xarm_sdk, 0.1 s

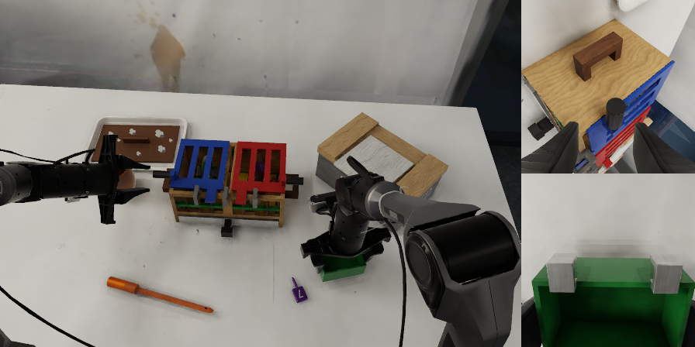R 281 -189 42, -1 0 -100, 29 -96 0, 84. L 379 209 136, 54 -61 -58, 74 1 68, 38. Camera -152 -69 821, 63 5 -77, 8 -100 0
right.set_servo_cartesian([281.4, -189.5, 42.0, 179.9, 0.4, 16.9])
right.set_gripper_position(714)
left.set_servo_cartesian([379.2, 208.8, 136.5, 130.4, 27.1, 62.8])
left.set_gripper_position(323)

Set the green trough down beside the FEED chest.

right.set_servo_cartesian([303.9, -188.6, 46.1, 179.9, -0.1, 4.6])
right.set_gripper_position(374)
left.set_servo_cartesian([379.4, 208.8, 136.6, 130.6, 27.1, 62.9])
left.set_gripper_position(325)
